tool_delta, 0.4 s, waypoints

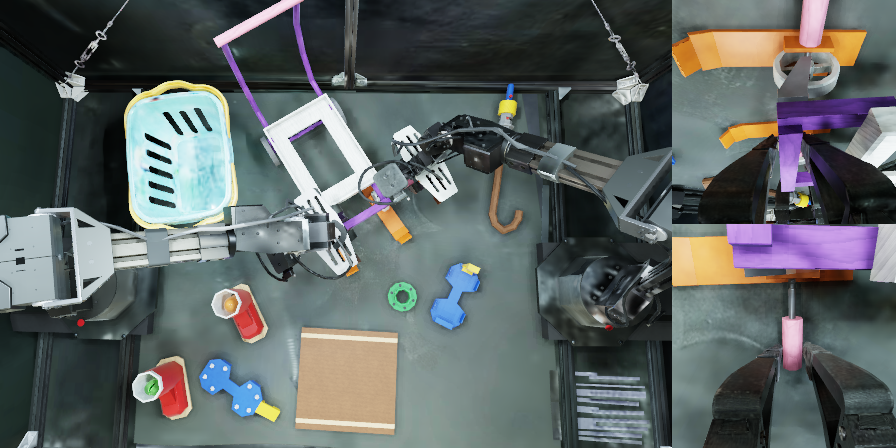R 134 844 211, -22 97 -14, -54 0 84, 14. L 7 790 112, 32 93 17, -52 2 86, 14. Camera 866, -1 99 15, 100 1 0

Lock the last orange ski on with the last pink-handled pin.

R507500503500500500486 L508501506499503500486
